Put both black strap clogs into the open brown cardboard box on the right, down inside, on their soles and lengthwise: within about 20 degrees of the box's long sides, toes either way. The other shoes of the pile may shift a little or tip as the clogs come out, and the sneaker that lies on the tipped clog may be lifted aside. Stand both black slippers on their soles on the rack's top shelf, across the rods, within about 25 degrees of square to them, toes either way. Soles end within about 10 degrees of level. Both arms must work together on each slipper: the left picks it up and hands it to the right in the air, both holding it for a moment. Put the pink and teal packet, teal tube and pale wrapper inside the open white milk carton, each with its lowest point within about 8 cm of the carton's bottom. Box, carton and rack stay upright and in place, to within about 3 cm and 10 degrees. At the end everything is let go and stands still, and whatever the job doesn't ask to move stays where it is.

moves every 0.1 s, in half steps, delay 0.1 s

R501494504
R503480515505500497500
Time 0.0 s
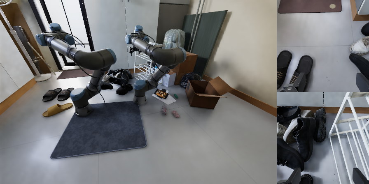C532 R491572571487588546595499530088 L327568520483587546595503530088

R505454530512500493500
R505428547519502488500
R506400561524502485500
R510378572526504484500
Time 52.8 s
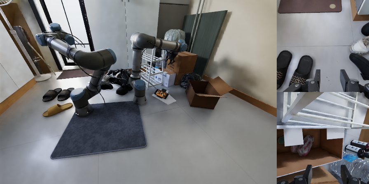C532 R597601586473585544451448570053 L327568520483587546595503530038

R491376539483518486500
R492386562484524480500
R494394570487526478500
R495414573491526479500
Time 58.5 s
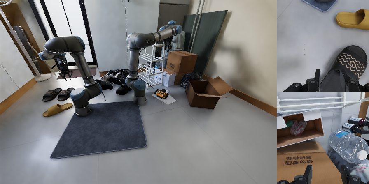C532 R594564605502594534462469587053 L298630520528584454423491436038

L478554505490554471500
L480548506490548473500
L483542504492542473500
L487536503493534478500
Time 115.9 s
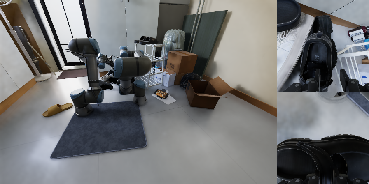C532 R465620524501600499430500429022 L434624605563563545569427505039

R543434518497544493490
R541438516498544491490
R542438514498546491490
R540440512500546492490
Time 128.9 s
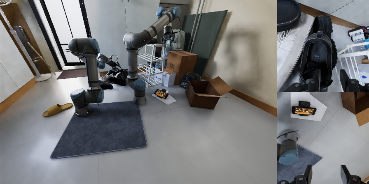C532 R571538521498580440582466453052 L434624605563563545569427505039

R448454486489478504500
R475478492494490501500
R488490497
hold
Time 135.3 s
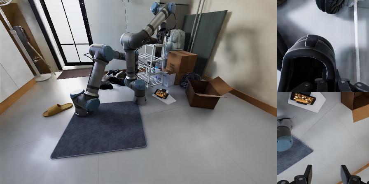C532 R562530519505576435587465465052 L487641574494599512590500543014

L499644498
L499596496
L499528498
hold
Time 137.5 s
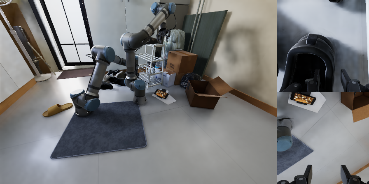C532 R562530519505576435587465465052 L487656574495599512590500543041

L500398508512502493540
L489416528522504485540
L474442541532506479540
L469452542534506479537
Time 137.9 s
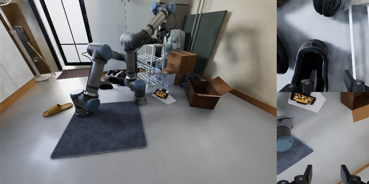C532 R562530519505576435587465465052 L487638576501598520591491541057

L465460537536506480525
L464458532536504480513
L464462522530504485500
L468466515528504488500
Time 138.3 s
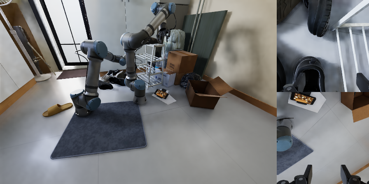C532 R562530519505576435587465465052 L481630582514590541589470534088

L482480506515502495500
L491492502507500497500
hold
hold
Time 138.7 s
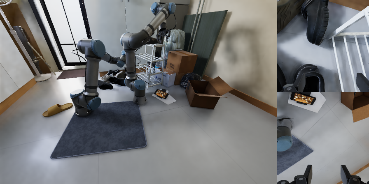C532 R562530519505576435587465465052 L477626583518585549588464530088

L484516523505502505500
L449550568515504516500
L412582604522506528500
L414580595521506525500
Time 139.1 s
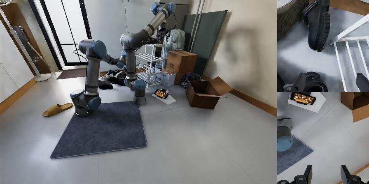C532 R562530519505576435587465465052 L475629588516584552590466528088

L452546548511504515500
L487516513
L498504500
L500504500
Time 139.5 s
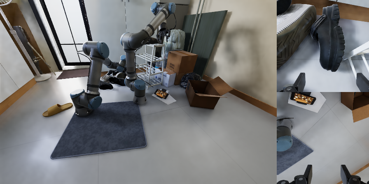C532 R562530519505576435587465465052 L464638599508580559594474523088

hold
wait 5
L504528526
L513592577
L518656622504500501500
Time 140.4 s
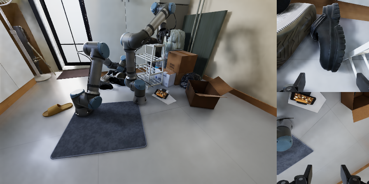C532 R562530519505576435587465465052 L464640600508580559594474523088

L513652608
L506586555
L499524514
hold
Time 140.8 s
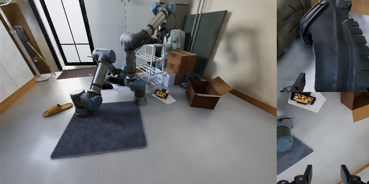C532 R562530519505576435587465465052 L466663618507579560594474522088

hold
hold
L500498500500500500460
L500500500500500500460
L500500500500500500460
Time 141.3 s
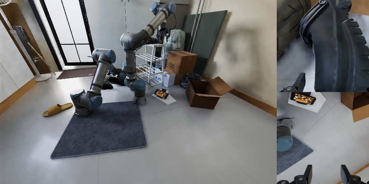C532 R562530519505576435587465465052 L466663618507579560594474522081

L500498500500500500460
L500500500500500500460
L500500500500500500460
L500498500500500500460
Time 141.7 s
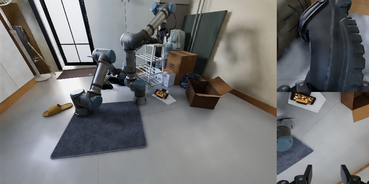C532 R562530519505576435587465465052 L466663618507579560594474522064

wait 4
L497478485
L496458472
L493422451
L495402443
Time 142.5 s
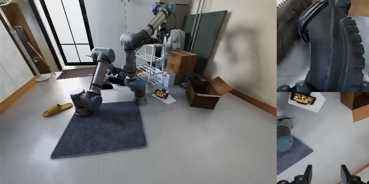C532 R562530519505576435587465465052 L466659615507580560594474522064

L493386433
L493386435
L490386436502504500490
L488384440503508503490
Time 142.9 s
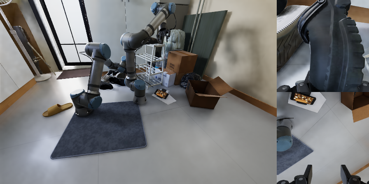C532 R562530519505576435587465465052 L465641605507579560594474522064

L480384446508522508490
L475386451511532513490
L470396460515538516490
L471406466517538516490
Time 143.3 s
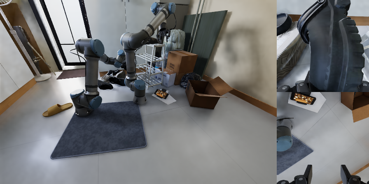C532 R562530519505576435587465465052 L461618594512577563597479507064

L472418471516536518490
L472422473518536519490
L473428475518536521490
L473430475520536519490
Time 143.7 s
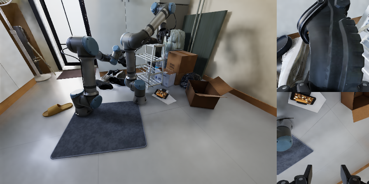C532 R562530519505576435587465465052 L455602588519571567598491482064

L477434476520534521490
L477438474522534522490
L477442476521534524490
L477442476524532522490
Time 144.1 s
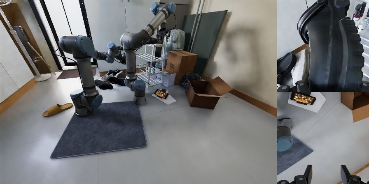C532 R562530519505576435587465465052 L451591584525566571592507461064

L479444476524530522490
L479446475523530524490
L480448473523530526490
L480450473525528526490
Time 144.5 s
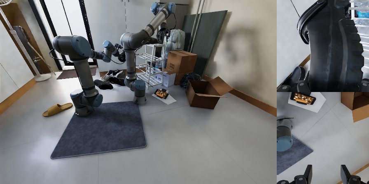C532 R562530519505576435587465465052 L447580579530559575580527446064

L482452473525528524490
L482454473525526526490
L482454473525526526490
L484456474527524527490
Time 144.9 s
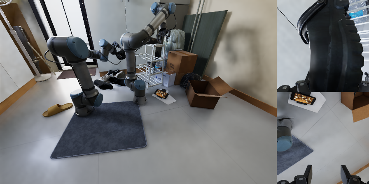C532 R562530519505576435587465465052 L444572574534553578564548440064

L484458474527524527490
L486460472528524529490
L485462470528522529490
L487462470528522529490
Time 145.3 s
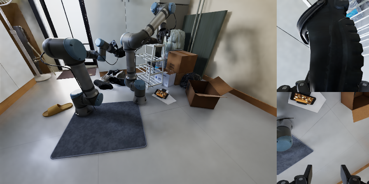C532 R562530519505576435587465465052 L441565570537546580547565441064

L487464470526520529490
L487464470526520531490
L488466471528518531490
L488466471528518531490
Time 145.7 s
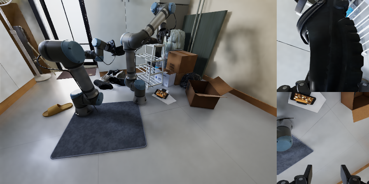C532 R562530519505576435587465465052 L438557563540539583523583450064

L490468471528518529490
L489470469528518531490
L491472469529516532490
L491472467529514532490
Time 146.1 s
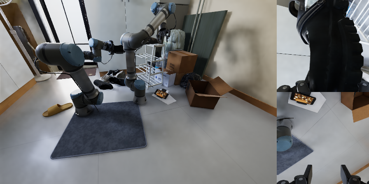C532 R562530519505576435587465465052 L436551558543532584500593464064

L492476471525512526490
L493480476521510524490
L495486485516508518490
L497490487513506515490
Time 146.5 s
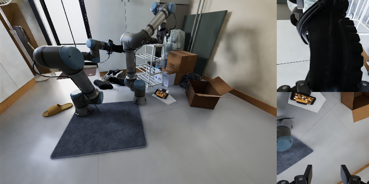C532 R562530519505576435587465465052 L435547553544526586482596480064

L499494494506502508490
L501498496
hold
hold
